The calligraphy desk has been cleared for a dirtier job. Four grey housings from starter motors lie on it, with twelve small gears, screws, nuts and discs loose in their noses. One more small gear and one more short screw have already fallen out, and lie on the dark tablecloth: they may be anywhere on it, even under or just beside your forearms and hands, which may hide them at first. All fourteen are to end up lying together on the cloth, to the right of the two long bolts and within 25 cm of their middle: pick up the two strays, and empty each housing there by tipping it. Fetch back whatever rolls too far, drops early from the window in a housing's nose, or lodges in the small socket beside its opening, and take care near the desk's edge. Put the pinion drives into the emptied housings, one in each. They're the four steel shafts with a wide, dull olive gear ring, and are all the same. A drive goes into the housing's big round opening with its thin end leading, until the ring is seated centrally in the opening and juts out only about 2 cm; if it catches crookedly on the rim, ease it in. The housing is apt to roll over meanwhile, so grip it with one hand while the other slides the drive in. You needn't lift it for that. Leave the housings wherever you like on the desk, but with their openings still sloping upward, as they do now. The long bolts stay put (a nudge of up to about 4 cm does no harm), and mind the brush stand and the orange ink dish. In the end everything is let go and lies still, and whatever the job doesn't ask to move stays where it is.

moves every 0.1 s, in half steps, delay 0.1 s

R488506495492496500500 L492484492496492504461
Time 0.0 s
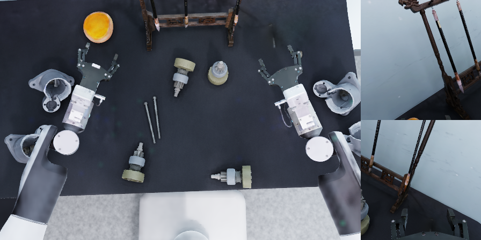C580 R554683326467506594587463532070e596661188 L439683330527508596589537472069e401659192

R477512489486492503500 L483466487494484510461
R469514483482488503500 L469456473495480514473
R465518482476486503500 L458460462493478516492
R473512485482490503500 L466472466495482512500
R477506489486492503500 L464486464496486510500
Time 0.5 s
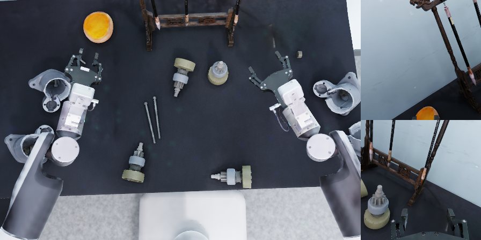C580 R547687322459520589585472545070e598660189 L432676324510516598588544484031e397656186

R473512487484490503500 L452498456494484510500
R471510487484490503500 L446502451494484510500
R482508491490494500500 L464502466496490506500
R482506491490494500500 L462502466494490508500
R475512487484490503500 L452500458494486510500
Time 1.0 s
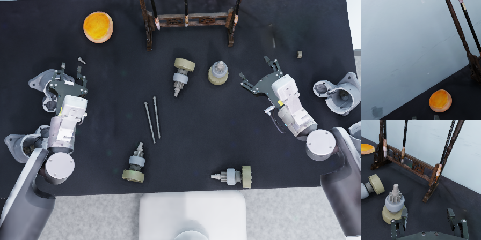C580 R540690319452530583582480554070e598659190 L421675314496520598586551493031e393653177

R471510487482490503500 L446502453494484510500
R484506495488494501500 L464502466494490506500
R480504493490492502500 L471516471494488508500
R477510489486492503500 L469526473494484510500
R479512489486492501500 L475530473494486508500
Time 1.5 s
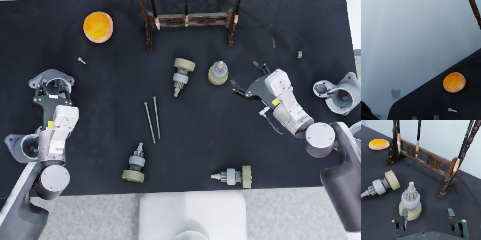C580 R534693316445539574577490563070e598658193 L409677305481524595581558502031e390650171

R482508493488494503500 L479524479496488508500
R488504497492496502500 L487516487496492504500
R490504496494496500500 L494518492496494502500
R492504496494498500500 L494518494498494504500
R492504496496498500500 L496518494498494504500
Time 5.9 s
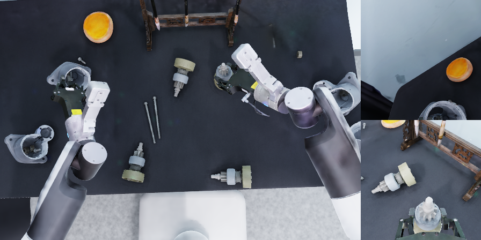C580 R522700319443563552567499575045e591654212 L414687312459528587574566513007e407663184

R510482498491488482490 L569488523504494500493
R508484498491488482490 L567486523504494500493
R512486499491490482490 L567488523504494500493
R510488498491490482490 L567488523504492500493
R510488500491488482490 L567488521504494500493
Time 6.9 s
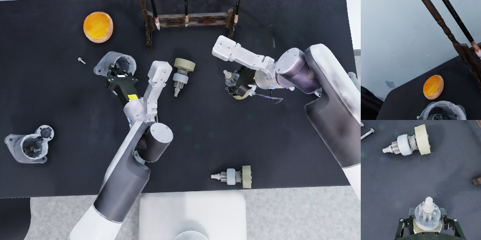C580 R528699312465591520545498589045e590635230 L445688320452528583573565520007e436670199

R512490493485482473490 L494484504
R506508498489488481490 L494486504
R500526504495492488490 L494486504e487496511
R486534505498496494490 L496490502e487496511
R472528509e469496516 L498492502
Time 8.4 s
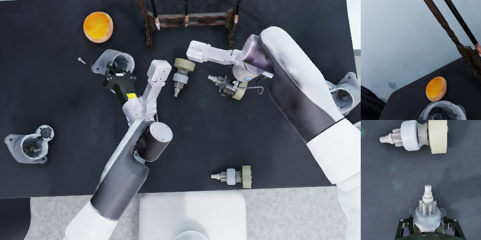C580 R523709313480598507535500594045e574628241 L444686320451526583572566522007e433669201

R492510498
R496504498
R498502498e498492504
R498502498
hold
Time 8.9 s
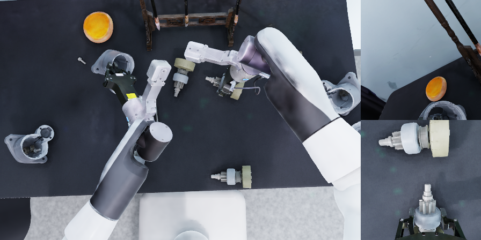C580 R522710313480598507534500594045e572628241 L444686320451526583572566522007e433669201

hold
hold
hold
R498500500500500500525 L502516498498514504494
R500500500500500500525 L502534498498530508494
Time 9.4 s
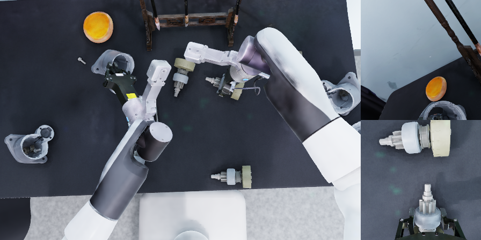C580 R522711313481598507534500594046e572627241 L445686321453526584573566520007e432669201

R500500500500500500521 L494538494498522508494
R500500500500500500506 L492532494498510506494
R506474498 L500518498
R510446498 L498510498
R514430501504500510500 L498506498500500500523
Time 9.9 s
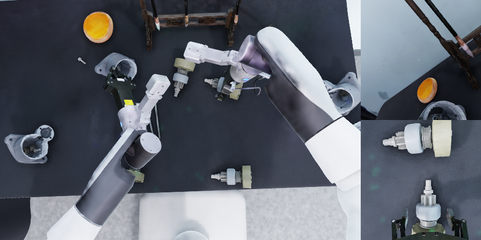C580 R522707312480598506534501594069e574626241 L445692320464525590572569510007e422667198

R512428499507500518500 L498506498500500500523
R518428499507502520500 L498508498498500500518
R512456499505502512500 L498510496
R522466497507502518500 L498510498
R527460489511500529500e574504454 L500508498
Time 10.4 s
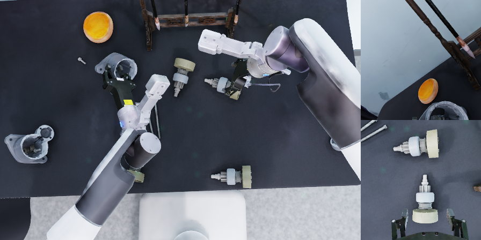C580 R525692312467594511534501594069e588623237 L444692320464524590572569511029e422667198

R551472487512502533500e585512440 L500504498
R555488483512502531500
R553510481512502533500 L513492483
R551520479512502533500 L527480469
R545548482507504530500 L534466462498502494512
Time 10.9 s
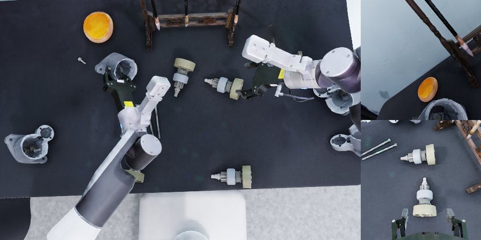C580 R534686309440577522533499594069e604628223 L445691318463525590572569510029e422668197

R533568486507502528500 L536454460497506488512
R521562489503502518500 L525460471497506488508
R516560491503502514500 L503460486493508482500
R506558496507500518500 L494448496491512472500
R506546494500502510500 L482442501492514468500
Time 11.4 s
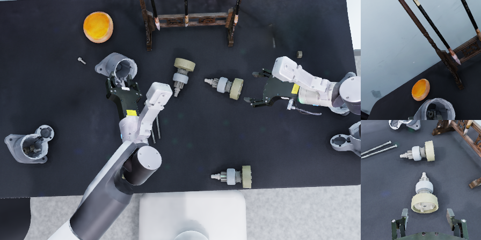C580 R540699307425561527534499594069e607635215 L452682311473534590581558502041e419668192

R500518496 L478452503493514470500
L470462503491512470500
L468470504491512470500
L462478506493512470500
L462486506491514470500e439464491
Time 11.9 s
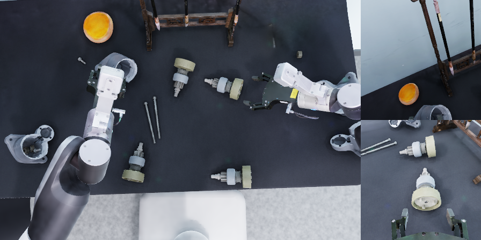C580 R541703306424559528534500594069e605638215 L447672312499547588594531485041e407663191

L458492506491512470500e437460491
L450494508491512472500
L452502506489512473500
L452502508491512472500
L456508506491512470500
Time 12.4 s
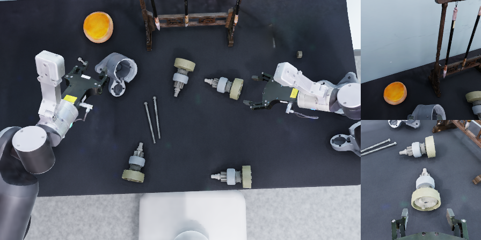C580 R540703307424559528535500594069e605638215 L439671313526552581595500470041e394654188

L454514506489512473500
L458522506489512473500
L460524508489512471500
L468538506489512471500
L472550507489512471500
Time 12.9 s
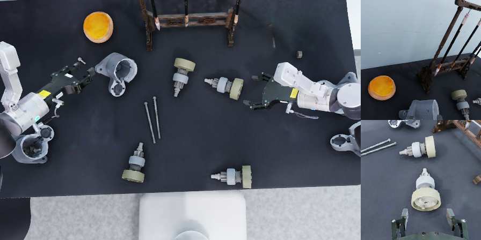C580 R540703307424559528534500594069e605638215 L431676314552549571586469459041e388647189

L480556505489510475500
L484548505493506482500
L494540502495506484500
L496534502495506486500
L498520504496504492500
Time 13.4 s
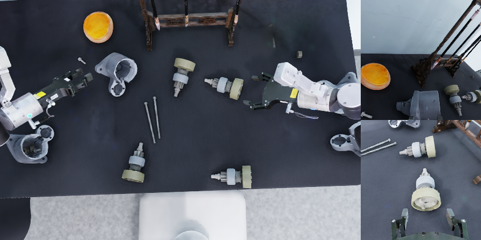C580 R540703307424559528534500594069e605638215 L427688314567541562574450454041e389647195

L498516504498502494500
L500514502498502494500
L500518502498502494500
L500514502498502494500
L500516502498502496500
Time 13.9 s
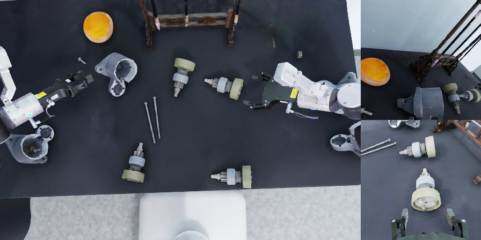C580 R540703307424559528534500594069e605638215 L426692314570539560569444454041e391647199

L500514502498504496500
L502512502
L502506504
hold
hold
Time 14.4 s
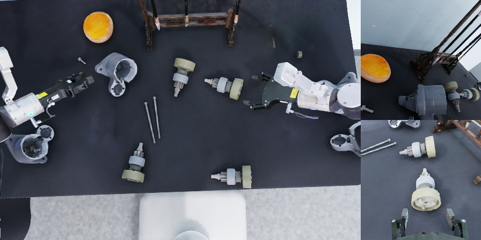C580 R540703307424559528534500594069e604638215 L426694314572538558567442454041e393648203

hold
R478518507 L515514523
R455536512500498498500 L528528545
R452534510 L536522544
R466522510 L534514532
R486510507 L521506515
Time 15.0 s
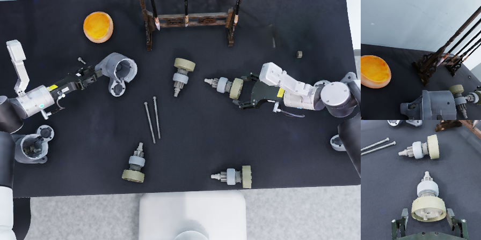C580 R533709308424559527534501594069e600641218 L431699321572538558567442454041e398649210

R494502502 L508502506
R502500502500500498460 L500500502500500500460
R502500502500500498460 L500500500500500500460
R500500500500500500460 L500500500500500500472
R500502500502500500460 L498502500500500500481
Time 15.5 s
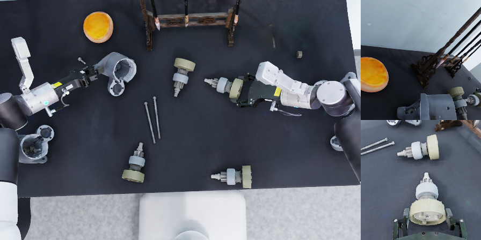C580 R532710309424559527534501594063e598641219 L433699323573537558567442453020e399649212

R500502500500500500460 L500502500500500500481
L500502500500500500481
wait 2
R500498500498500490490
R498494502495500482490
R496488502503494476490 L500472498
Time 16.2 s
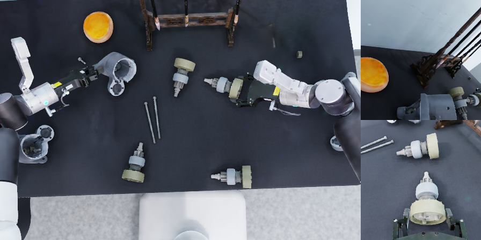C580 R532709309427563526534501594063e599640219 L433699323573537558567442453020e399649211

R496486502513490471490 L500444498
R496488502515490477490 L508422496506504502490
R498490502515490485490 L520410497510506504490
R500490502517492487490 L524414495510506504490
R500490502512494491490 L516436497508504502490
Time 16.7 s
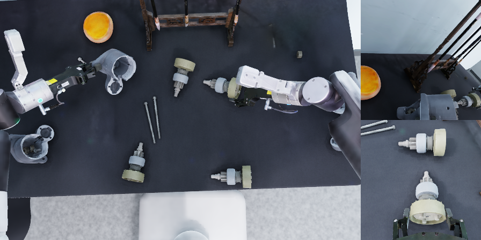C580 R531708309439574528526485595063e601636220 L435687321572540557568445452020e395648207

R498490502512494491490 L529448489508504504490
R498488504515492489490 L547448482510506506490
R496488504517490487490 L559438477512510505490
R498490504512494491490 L537456486508506504490
R496490502510494494490 L541472484508504502490
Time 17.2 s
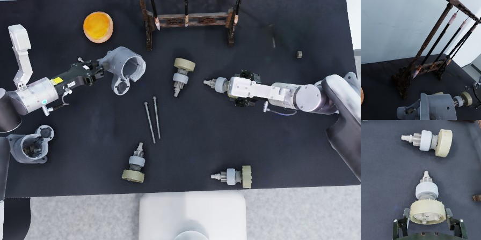C580 R531707310444576533517471594063e603635220 L444677317572541556569453445020e392648202

R498488504513492489490 L557484477508504504490
R496486504517490487490 L577482468508508502490
R498490502512494493490 L555482477506506500490
R498490502512494493490 L551484479506506502490
R496488504515490489490 L563486477508506504490
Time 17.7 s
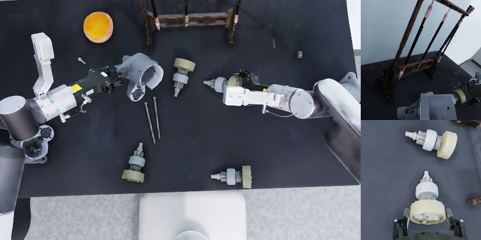C580 R530706310449577538508460591063e604633219 L456676312571542556570459441020e394651198

R494488504515488489490 L579484470508508502490
R496490504512492493490 L555486477506506500490
R496488502512492491490 L553488477508506502490
R496488504513488489490 L563492475508506506490
R494488504515488489490 L579488468508508504490
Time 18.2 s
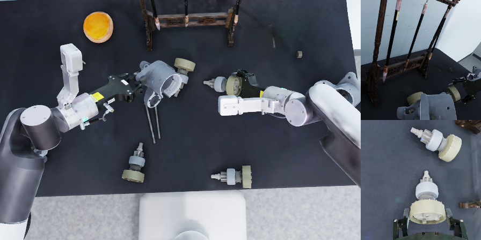C580 R530705310453577543496450586063e605632219 L470676307571544555570466437019e397654196

R496490504512492493490 L555488479508506502490
R496490502512490491490 L547508482510508506490
R496488504515486487490 L547526482517510511490
R496488504515488489490 L553530475514512509490
R494474504517486487490 L541520480521512513490
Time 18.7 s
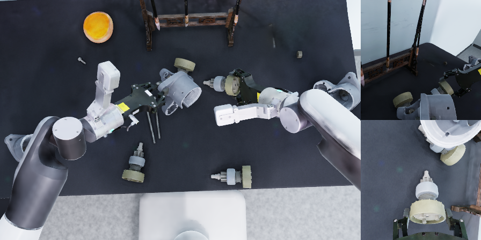C580 R529703311456576547482441579063e606630220 L483682301570545555568479430019e399657196

R494460504521482483490 L533512484529512519490
R494444504516490491490 L527506485531512521490
R496436506506498500490 L523502483531512521490
R498456508 L521498483531510519490
R496472510 L521498481531510519490
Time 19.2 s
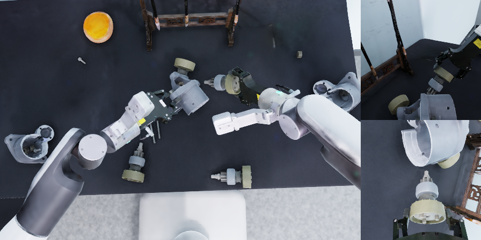C580 R529695310459576551470436571063e608627219 L489687298567544560562511422019e398656194

R496486504 L521498479531510519490
R496488504 L521496479533510518490
R498488506 L523494477533508518490
R498488506 L523494475533508518490
R498490504 L523494473533508516490
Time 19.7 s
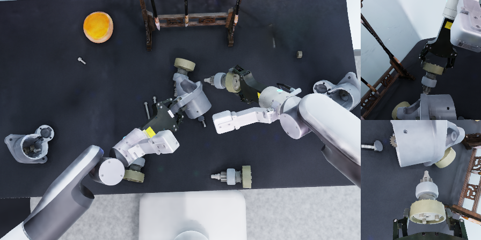C580 R529694311459575551470436571063e608626219 L493689293563538568551545427019e397655192

R498494502 L521496473531508517490
R498496502 L521498471531508519490
L521494473533508518490
L521494473533506516490
L519494475531504517490
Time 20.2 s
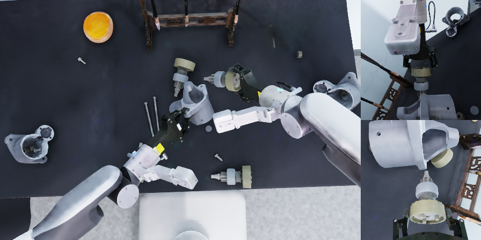C580 R528693311459575552470435570063e608626219 L498690286561528574535574443019e396655191

L513496483516504509490
L511494487514504505490
L510490490518502509490
L511494487516502509490
L511492489516502505490
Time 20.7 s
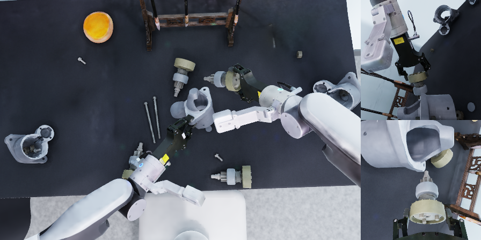C580 R528693311459575552470435570063e608626219 L500690282560522577524587456019e396656190

L510492492516502505490
L508492490516502507490
L508492492512500505490
L506492498
L504490502
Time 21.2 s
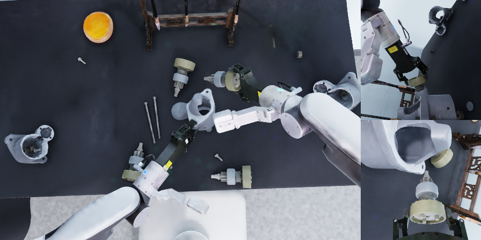C580 R528693311459575552470435570063e608626219 L502691279560517578518593467019e397656189

L502488502
L502490502
L502488502
L502490502
L500492502
L500496502
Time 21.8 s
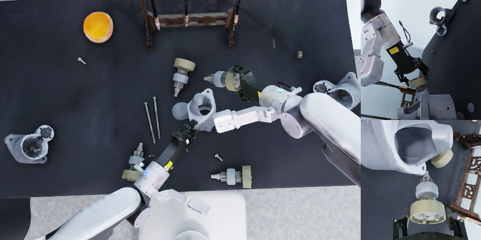C580 R528693311459575552470435570063e608626219 L502690279560516578518593467019e397656189

hold
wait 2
L496492506492502494490
L494486510484502491490
L489478519475500487490
L487474521469502483490
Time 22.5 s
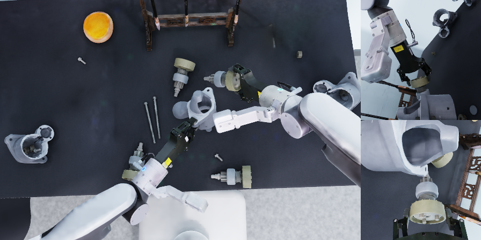C580 R528693311459575552470435570063e608626219 L502688281562520576523588458019e396655190

L481470523469500481490
L475472523471498481490
L465478522475492477490
L453484520477488475490
L447494517477486475490
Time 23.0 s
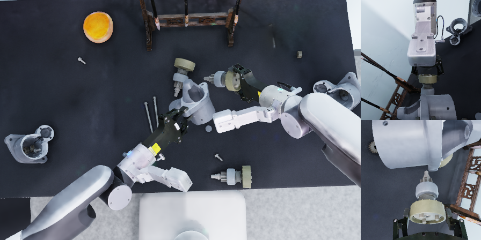C580 R528693311459575552470435570063e608626219 L496681287564527572541567438019e392652190

L443496515479484473490
L443496515481482473490
L441500515481482475490
L441502515481482473490
L441502515479482473490
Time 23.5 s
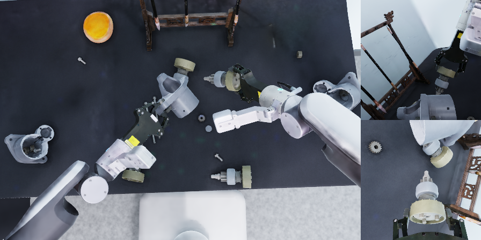C580 R528693311459575552470435570063e608626219 L481679291559525577565541436019e389650184

L441506515479482473490
L441504517481484473490
L441506515481484475490
L441504515481482475490
R486478501504496500490 L443504515481482473490
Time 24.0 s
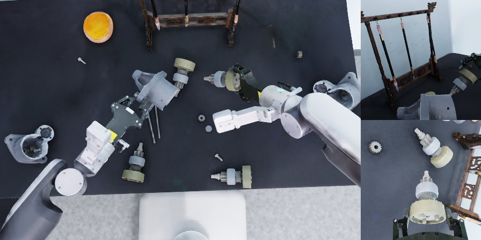C580 R528693311459575552470435570063e608626219 L466679296552525581582510444019e388648178

R470456501508490500490 L443504517481482473490
R458442500512486497490 L451506514483486477490
R454442500512486497490 L458508510485488479490
R452442498512486499490 L462508508485490481490
R444452501516484497490 L462512510485488481490
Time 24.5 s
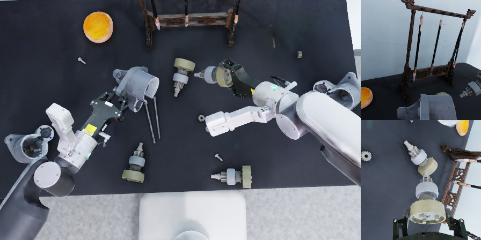C580 R520681311454571554464430562063e607624222 L453680300546528584589483457019e387648175

R436462499518480497490 L459514512485488479490
R438474497514482497490 L464514510487490481490
R436486497514482497490 L460518510487488481490
R428494498518478497490 L458524510485486477490
R442500497514482497490 L466522510487490483490
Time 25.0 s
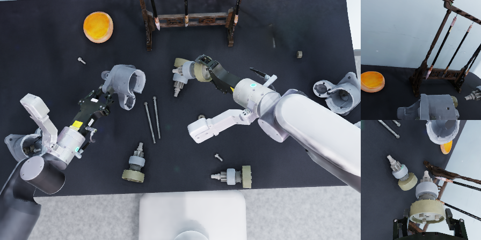C580 R505673312447564556453423544063e603623226 L443683303541531586588462471019e389649174

R444502497514484495490 L466524510487490483490
R434502501518480495490 L459530514487486477490
R440502497514482497490 L465524512489490483490
R450506496512486497490 L476516507491494486490
R454508500512486497490 L482508507495494488490
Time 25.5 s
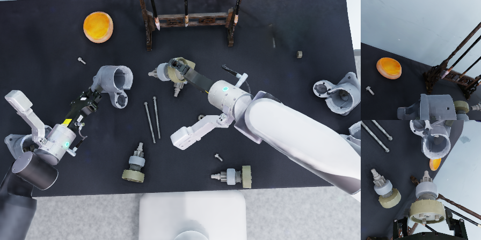C580 R490673312440558555446420525063e596625231 L434691306537535586583446486019e391652174

R454508496510486498490e475516511 L486510505496494490490
R464506498510490498490e478516507 L490508504496496492490
R476506499506494500490 L492504504498498494490
R480506499504494500490
R482508499504494500490
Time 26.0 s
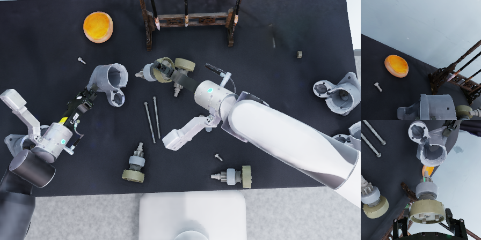C580 R482674312436554554443419513063e591627234 L430693307536536586580441492019e392653174

R482506497
R482506497504496498490
R482508497504496498490
R484506497504496500490
R486504499504496500490
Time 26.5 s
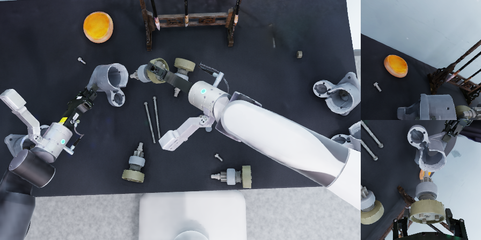C580 R478675312434553553442419508063e588627235 L430693307536536586580440491019e392653174

R492506498
R496504498
hold
R498502498
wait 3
R490512498 L500520498500496504490
R482522499 L502542496502492508490
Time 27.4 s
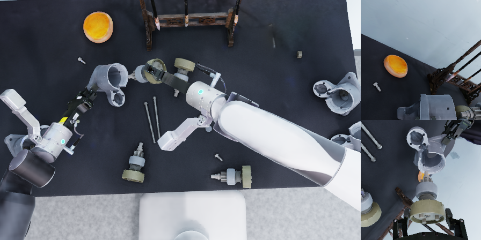C580 R476676312433552553441419506063e586628236 L430693307536535586580440491019e392653174

R470538497500502500490 L504540496500494504490
R462544502 L504528496
R450548498 L500510500
R442544501 L502502500
R454532500 L502502498
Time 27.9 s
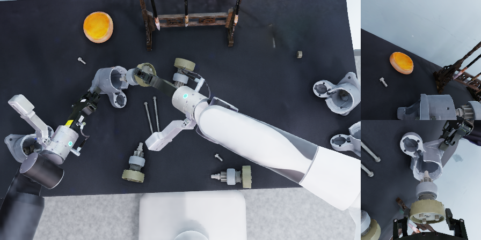C580 R467686313434552554442419506063e578633237 L430699307532536588581442494019e395655174

R456530500 L502502498
R458530504 L502502498
R460528500
R478516499
R484514501
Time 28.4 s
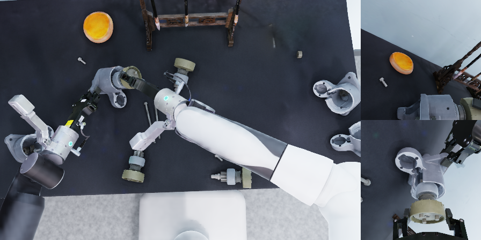C580 R457693313434552554442419506063e566636238 L430699307532536588582442494019e395655174

R482514503
R478514499
R482512499
R490508498
R492508500
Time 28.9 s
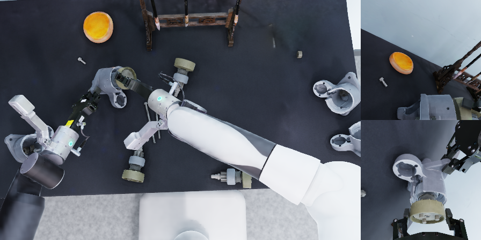C580 R453696314434552554442419506063e561638238 L430699306532536588582442494019e395655174

R490508500
R490510498
R490510498
R490508500
R494506498
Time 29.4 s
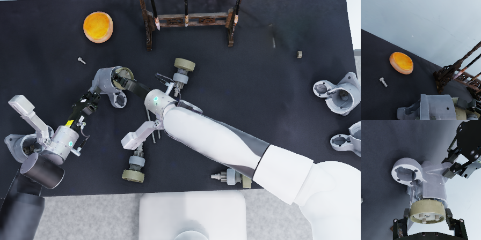C580 R450697314434552554442419506063e559638238 L430699307532536588582442494019e395655174

R498504496
R500504498
R500504498
R500504498
R502504498
R502504498
R502504498
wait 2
R500502500502500500514
R500502498502500500507
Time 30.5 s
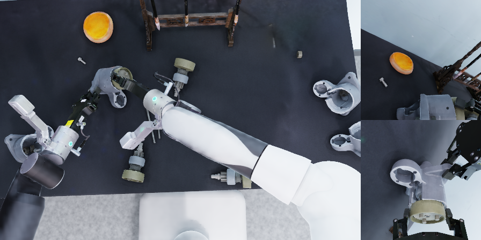C580 R450697314434551554442419506063e558638238 L430699307532536588582443494019e395655174

R500502498500502500506
hold
hold
hold
hold
L500502500500500500522
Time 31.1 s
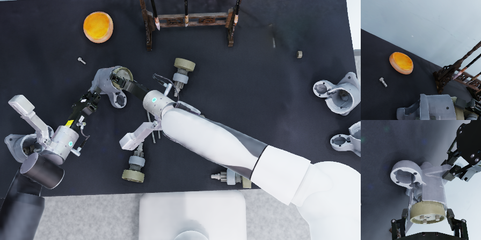C580 R450697314434551555442419506069e558639238 L430699307532536588582442494019e395655174

L500502500500500500522
L500500500500500500517
hold
hold
hold
